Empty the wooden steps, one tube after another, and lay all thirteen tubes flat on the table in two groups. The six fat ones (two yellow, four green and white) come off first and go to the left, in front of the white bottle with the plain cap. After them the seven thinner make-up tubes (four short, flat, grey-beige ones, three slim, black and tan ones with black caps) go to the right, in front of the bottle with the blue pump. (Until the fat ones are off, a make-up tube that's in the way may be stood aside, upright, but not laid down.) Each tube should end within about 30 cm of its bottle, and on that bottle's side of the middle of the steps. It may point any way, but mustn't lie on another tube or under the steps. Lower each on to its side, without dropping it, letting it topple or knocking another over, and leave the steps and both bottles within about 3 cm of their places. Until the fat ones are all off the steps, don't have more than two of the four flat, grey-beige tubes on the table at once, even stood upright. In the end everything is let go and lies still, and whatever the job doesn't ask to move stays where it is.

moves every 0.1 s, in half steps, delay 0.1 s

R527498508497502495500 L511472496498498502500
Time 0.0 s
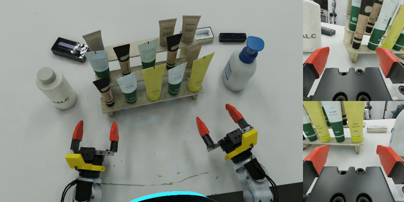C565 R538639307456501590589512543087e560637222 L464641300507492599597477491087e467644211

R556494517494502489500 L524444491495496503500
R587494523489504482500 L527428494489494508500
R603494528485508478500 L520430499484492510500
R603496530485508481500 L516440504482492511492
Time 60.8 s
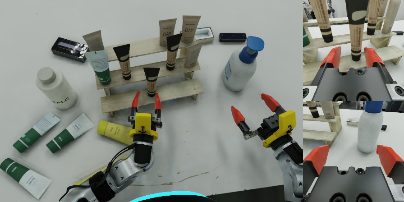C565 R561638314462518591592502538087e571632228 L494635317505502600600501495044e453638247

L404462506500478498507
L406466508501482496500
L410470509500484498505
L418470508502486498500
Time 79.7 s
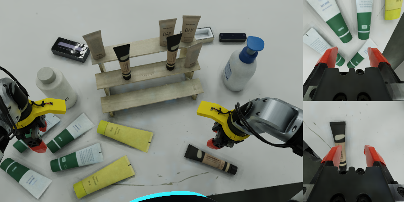C565 R535645295471595507548508587040e577591265 L433638287506597476531475408055e436583254

R458476619552526542507
R469466613554526545506
R474458607556524547500
R485448597555522549500
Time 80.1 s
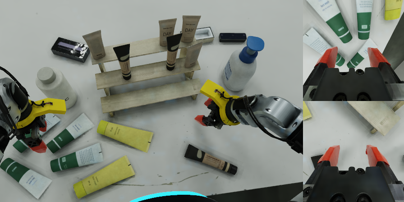C565 R530643312453579538562499579048e578595263 L433638287506597476531475408055e436583254

R492440590555522549500
R496436576555520551500
R502434569555522551500
R500440557555522551500
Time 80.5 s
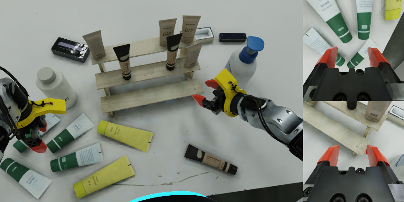C565 R531638325442550565574497568048e580602260 L433638287506597476531475408055e436583254

R500442551555522551500
R495450544553520549500
R494458542552520546500
R494470527534514527500
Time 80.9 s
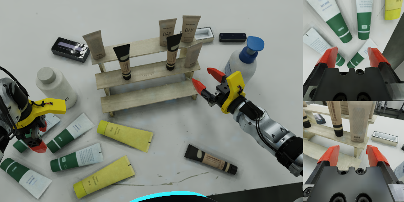C565 R530632333443511582582503557048e578612259 L433638287506597476531475408055e436583254

R500478512519508511500
R503484505508502501500e499508496
R500488502e499508496
R498490502
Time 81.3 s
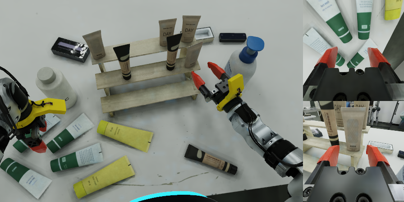C565 R531631335447503585585503553048e576617259 L433638287506597476531475408055e436583254

R494492499
R494494499
R494494499
R496496499
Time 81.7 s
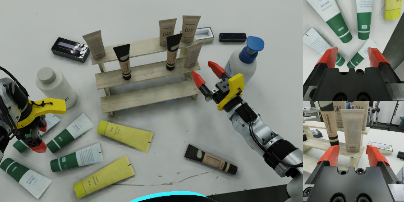C565 R531630335447502585585502553048e575617259 L433638287506597476531475408055e436583254

hold
hold
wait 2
R490502515
R481502532
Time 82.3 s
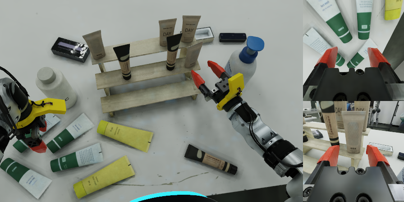C565 R529629335446501584584503554048e574618260 L433638287506597476531475408055e436583254

R477506543
R482512542
R487512532
R490510525
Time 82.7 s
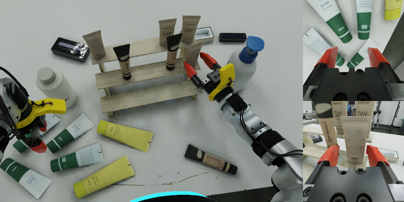C565 R525629342446501584584503554048e570619265 L433638287506597476531475408055e436583254

R496508516498500498480
R497506508498500498480
R500504502498500498488
R500504500498500498493
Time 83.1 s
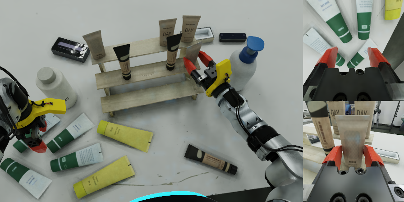C565 R524629344446501584584503554036e568620267 L433638287506597476531475408055e436583254

R500504500500500498494
R500504500500500498494
R500496500500500498504
R500490500
R503480496
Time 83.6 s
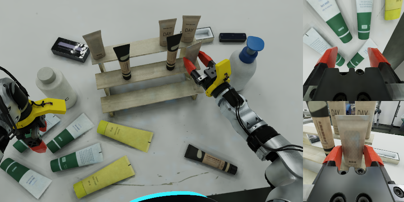C565 R524629344445502584584502554036e568619267 L433638287506597476531475408055e436583254

R505470495
R505472497
R504480501
R502488502
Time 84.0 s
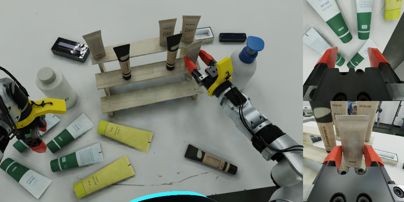C565 R524627343445503583583501555036e570617266 L433638287506597476531475408055e436583254

R504488503
R504488503
R504488503
R504490503
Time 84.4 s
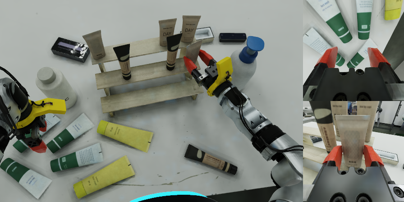C565 R524627343445503584584501555036e570617266 L433638287506597476531475408055e436583254

R502492502
R502494502
hold
hold
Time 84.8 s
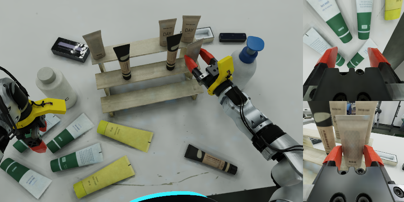C565 R524626343445502584584502555035e571617266 L433638287506597476531475408055e436583254

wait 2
R513502480493498495500
R526504461487494490500
R541516444473482478500
R542530436460472470500
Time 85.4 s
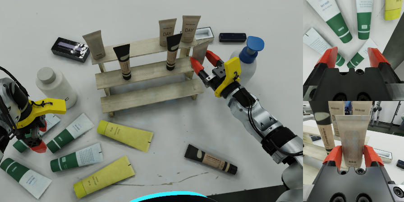C565 R530626339444511582582499557035e575611263 L433638287506597476531475408055e436583254

R552540435451468462500
R557552432445466459500
R565560431444468459500
R575562432446470457500
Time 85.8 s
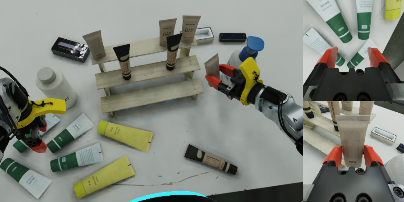C565 R539631327435545561568499573035e581600259 L433638287506597476531475408055e436583254

R583564432446472453500
R589562431447474449500
R598558428448478444500
R601552424450478442500
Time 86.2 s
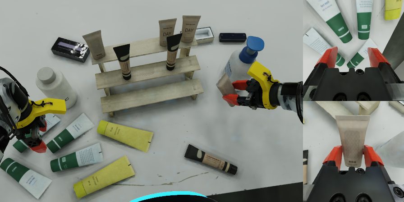C565 R551638316442575532553504585035e581594258 L433638287506597476531475408055e436583254

R603546423452480440500
R605542423455482439500
R602540427457484437500
R598538430461484437500
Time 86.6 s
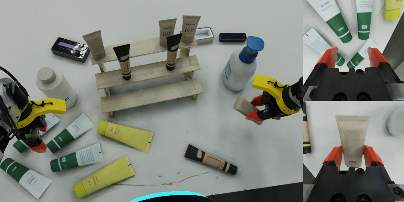C565 R566643305469595505542509590035e581591259 L433638287506597476531475408055e436583254

R577548443469488451500
R561554457476492460500
R538556473484498475500
R523556483490500486500
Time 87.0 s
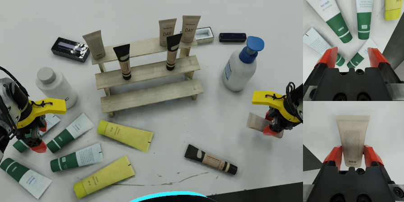C565 R575650298492599489537513592035e580592260 L433638287506597476531475408055e436583254

R518544491495502493500
R515534492497504493500
R513524494497504495500
R513520492495504495500
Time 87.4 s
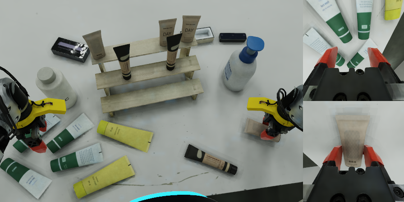C565 R575656298493599489537513592035e580594261 L433638287506597476531475408055e436583254

R513514492495504495514
R512512490497502495514
R512510490497502495510
R512508490497502495500
